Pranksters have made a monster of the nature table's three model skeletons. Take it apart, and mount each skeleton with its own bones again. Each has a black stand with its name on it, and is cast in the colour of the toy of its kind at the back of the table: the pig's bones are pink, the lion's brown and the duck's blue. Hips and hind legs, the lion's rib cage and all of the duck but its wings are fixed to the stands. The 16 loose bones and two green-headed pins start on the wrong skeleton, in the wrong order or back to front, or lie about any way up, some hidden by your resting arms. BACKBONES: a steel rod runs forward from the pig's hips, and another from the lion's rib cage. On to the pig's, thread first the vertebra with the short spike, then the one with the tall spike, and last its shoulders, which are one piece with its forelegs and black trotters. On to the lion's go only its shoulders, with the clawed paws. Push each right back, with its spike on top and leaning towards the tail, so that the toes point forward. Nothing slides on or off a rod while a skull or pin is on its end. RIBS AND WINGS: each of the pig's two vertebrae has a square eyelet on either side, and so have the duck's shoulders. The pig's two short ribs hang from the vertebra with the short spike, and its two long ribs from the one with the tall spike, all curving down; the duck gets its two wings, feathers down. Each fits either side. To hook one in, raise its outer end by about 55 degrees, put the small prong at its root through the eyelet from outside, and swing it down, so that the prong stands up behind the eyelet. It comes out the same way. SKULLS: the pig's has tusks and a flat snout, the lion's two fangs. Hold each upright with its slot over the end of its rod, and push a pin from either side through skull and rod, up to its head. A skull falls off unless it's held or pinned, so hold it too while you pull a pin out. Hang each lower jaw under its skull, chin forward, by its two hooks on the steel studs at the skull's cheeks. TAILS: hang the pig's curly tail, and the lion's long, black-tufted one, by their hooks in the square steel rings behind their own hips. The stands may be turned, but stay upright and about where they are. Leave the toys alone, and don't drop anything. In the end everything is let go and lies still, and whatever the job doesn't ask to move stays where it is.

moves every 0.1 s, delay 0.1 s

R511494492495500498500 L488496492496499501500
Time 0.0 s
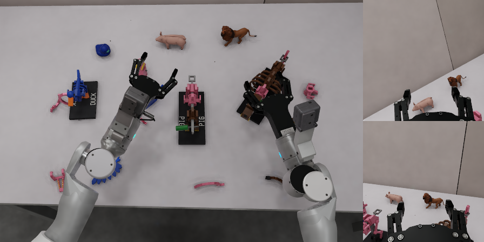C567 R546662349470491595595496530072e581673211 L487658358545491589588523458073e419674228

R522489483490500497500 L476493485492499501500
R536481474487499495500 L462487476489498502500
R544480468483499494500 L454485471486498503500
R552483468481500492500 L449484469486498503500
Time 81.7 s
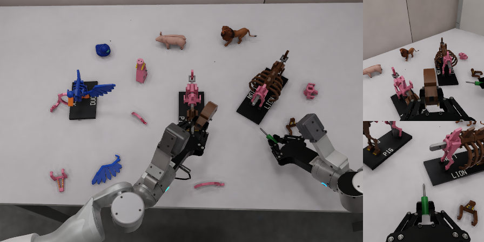C567 R556698323449556565578498563012e623629220 L508671326555522580583500444021e397656238

R499515499 L441491490499501502490
R499516499 L442499490
R499514500 L447505492499501502490e471460470
R499513500 L453508492
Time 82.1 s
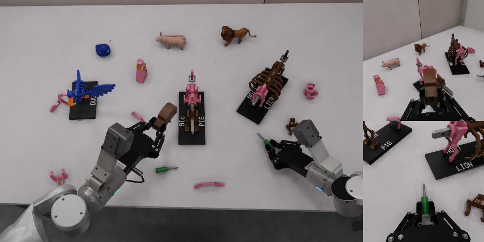C567 R556704323449556565579500562012e622632220 L484667324556524579582500442021e380639227

R499507500 L463508493498500501490
R499503500 L470508495
L480505496
L486504497
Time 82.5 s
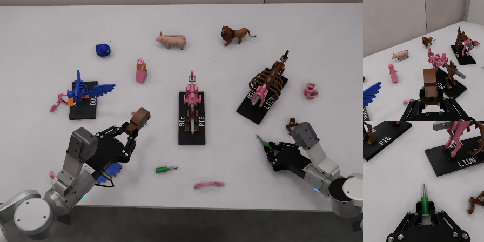C567 R556707323449557565579500562012e622634220 L470669322556525579582500442021e374627220

L494503498
L498502499
hold
hold
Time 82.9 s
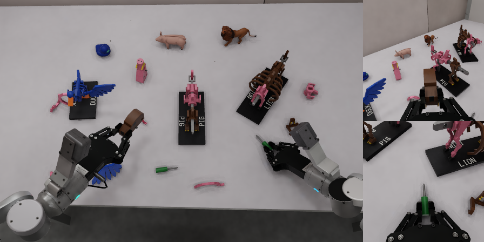C567 R556707323449556565579500562012e622634220 L467670322556526579582500442021e373625219

hold
R500499500500500500514
R500499500500500500510
R500500500500500500507
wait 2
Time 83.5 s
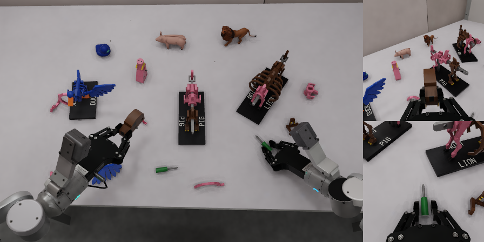C567 R556707323449556565579500562021e622634220 L467670321556526579582500442021e373624219

hold
R506493492
R513486484
R513479487501497497500
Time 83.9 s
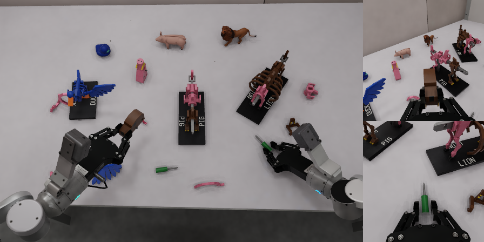C567 R557705321449556565578500562021e623631219 L467670321556526579582500442021e373624219

R509476492501494495500
R502463503501489490519
R497453512501484486519
R493439520503480484511
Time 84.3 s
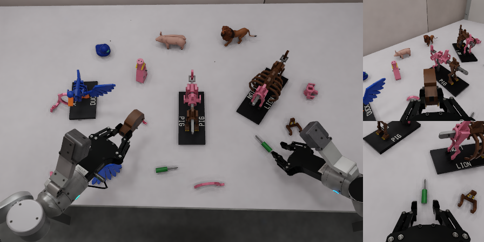C567 R560695318447563557569493572033e626622218 L467670321556526579582500442021e373624219

R494434522504478483500
R493430524504478483500
R493431524504479482500
R492434524504479483500
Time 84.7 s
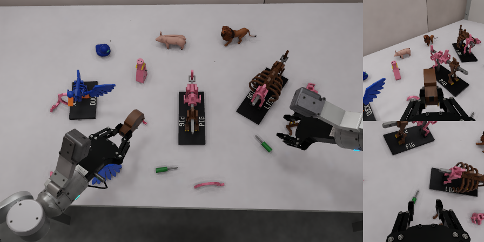C567 R558671324450577539537478590039e624620227 L467670321556526579582500442021e373624219

R491440523504479484500
R492456522503479484500
R493470520503479484500
R494488518502481485500
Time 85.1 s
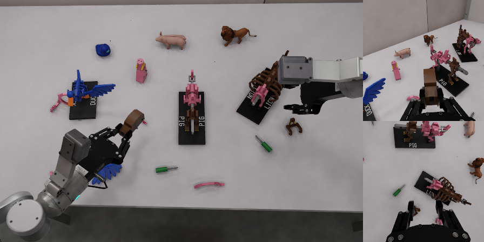C567 R555652332460588526500471596039e618616244 L467670321556526579582500442021e373624219

R495498517502483485500
R496513517501481483500
R495522518501478481500
R496530519501478480500
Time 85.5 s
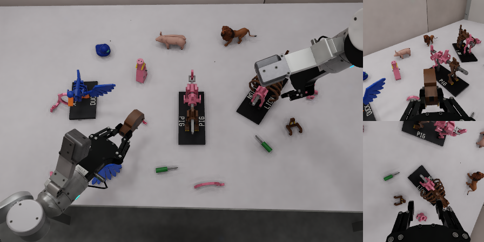C567 R553654339476595518465474590039e611605256 L467670321556526579582500442021e373624219

R495532518501478481500
R495534518501478481500
R494534517501478481500e467491524
R494534515500480484500e468490520
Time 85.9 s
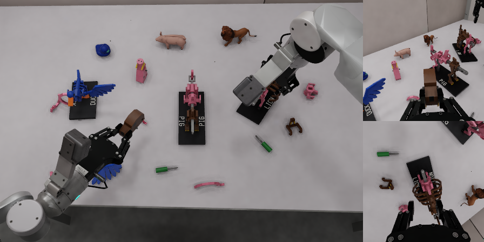C567 R551668346498599515431488572039e599602267 L467670321556526579582500442021e373624219

R499529515500483485500
R501523510500492492500
R500518503
R502510501e496494501
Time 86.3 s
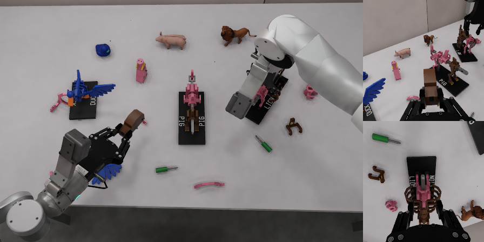C567 R550679351511598516418500557039e590601273 L467670321556526579582500442021e373624219

R500504500e496491501
R502498502
hold
hold
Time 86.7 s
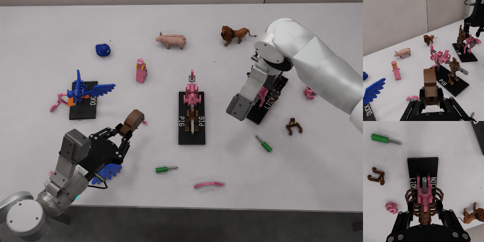C567 R551681351512598515418501558039e589600274 L467670321556526579582500442021e373624219

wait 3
R500507501
R501513502
R502514500
R502512500e495496502
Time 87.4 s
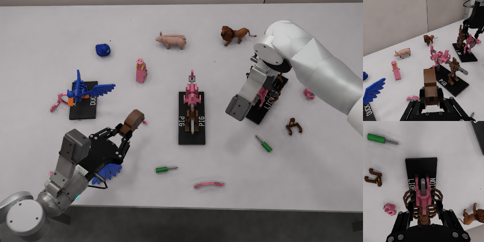C567 R551683352511598516418500558039e588600274 L467670321556526579582500442021e373624219

R501510501e494493502
R504507502
R502505501
R501506500
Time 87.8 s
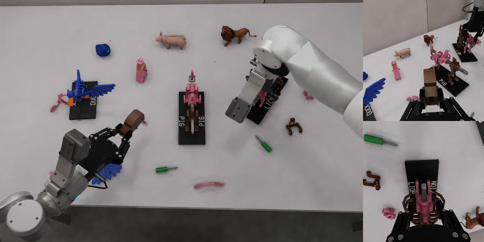C567 R551687353511598516418500558039e586599275 L467670321556526579582500442021e373624219

R501508500
R501509500e495497502
R501506500500499500492e495494502
R503501501500499499492
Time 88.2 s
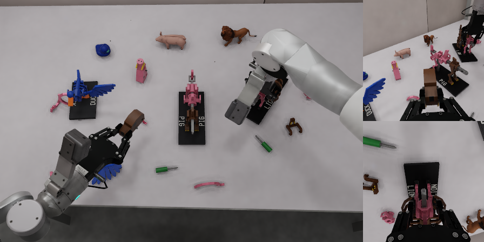C567 R551690353511598516418500558037e585600276 L467670321556526579582500442021e373624219

R501500500500500499464
R500501499500500500468
R500500499500500500473
R500500499500500500473
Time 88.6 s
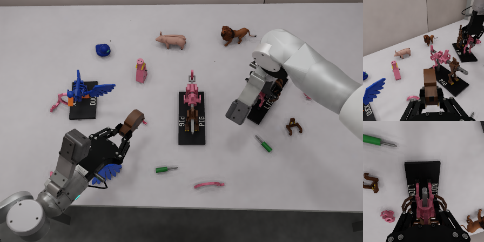C567 R551690353511598516418500558027e585599276 L467670321556526579582500442021e373624219

R500500499500500500473
hold
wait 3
R496500493
R491500487
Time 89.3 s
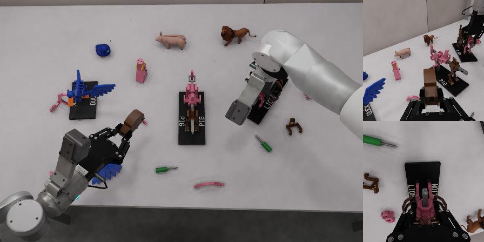C567 R551690352511598516418500558027e585598275 L467670321556526579582500442021e373624219

R489500484
R489500483
R491500486
R493500489e498491500
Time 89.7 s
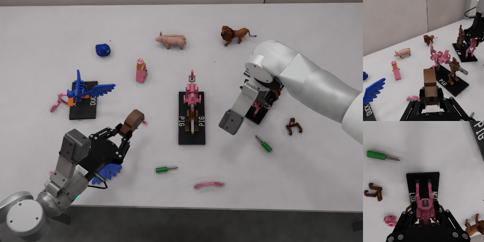C567 R547690347511598516418500558027e587597274 L467670321556526579582500442021e373624219

R494500491e497490500
R495500492
R494500492
R494500491
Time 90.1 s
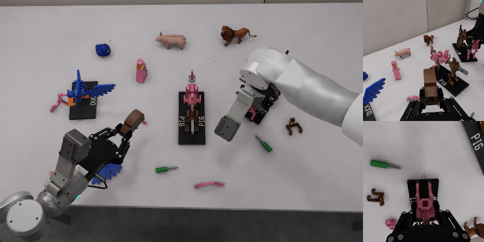C567 R544690343511598516418500558027e586594274 L467670321556526579582500442021e373624219

R495500491
R495500491
R492500487e497491500
R489500483e496490500
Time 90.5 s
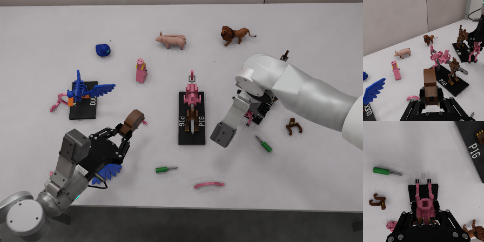C567 R542690339511598516418500558027e587593274 L467670321556526579582500442021e373624219

R493500490
R497500497
hold
hold
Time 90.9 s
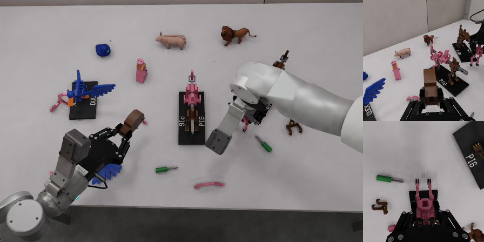C567 R540690336511598516418500558027e587591273 L467670321556526579582500442021e373624219

R501498493499507508490
R502496487498513516490
R505494485497517520490
R503494483496518522490
R504495482497518522490
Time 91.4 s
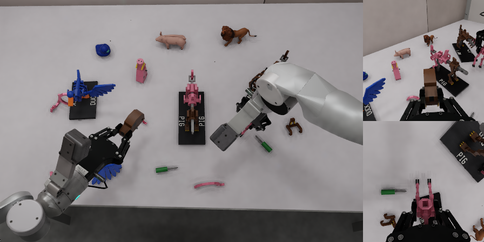C567 R540688331491599513433484573027e598593267 L467670321556526579582500442021e373624219

R504495481497519522490
R504495481496519523490
R504495482496518523490
R505499481496518522490
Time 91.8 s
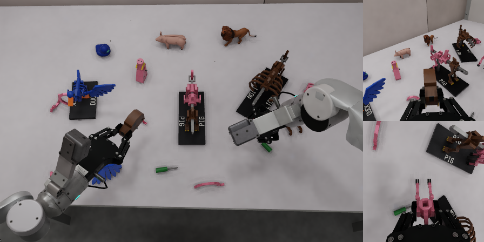C567 R541685324462591517464469588027e612598253 L467670321556526579582500442021e373624219

R505502481496519522490
R505506480496519523490
R505508480496518523490
R505513480496518522490
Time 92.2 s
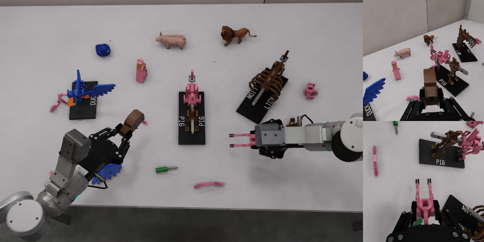C567 R542685318439574528502466594027e622604239 L467670321556526579582500442021e373624219

R505515480496519522490
R505518478495519522490
R506519478495518522490
R506519478495518522490
